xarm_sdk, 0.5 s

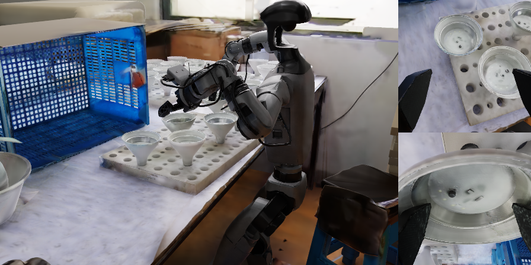R 334 -253 118, 29 -8 -95, 15 99 -3, 78. L 232 274 243, 73 -34 -60, -38 -92 5, 82. Camera -302 1205 590, 41 -84 -36, -90 -44 0
right.set_servo_cartesian([333.8, -252.9, 117.7, -177.9, 17.6, 172.3])
right.set_gripper_position(807)
left.set_servo_cartesian([232.0, 273.7, 242.5, 175.1, -53.0, -18.7])
left.set_gripper_position(850)

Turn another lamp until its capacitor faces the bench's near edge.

right.set_servo_cartesian([325.0, -249.7, 109.9, -179.0, 15.9, 118.3])
right.set_gripper_position(848)
